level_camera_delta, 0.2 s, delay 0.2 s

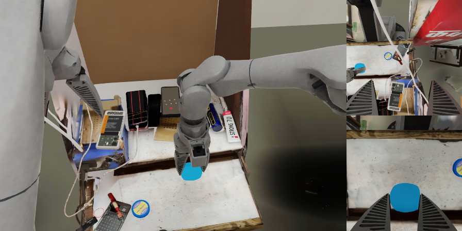R 38 821 543, 0 100 1, -99 0 -15, 64. L -242 503 481, 3 100 -2, -99 3 -10, 119. Camera 906, -2 73 69, 100 2 0

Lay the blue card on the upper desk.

R500500502500502500497
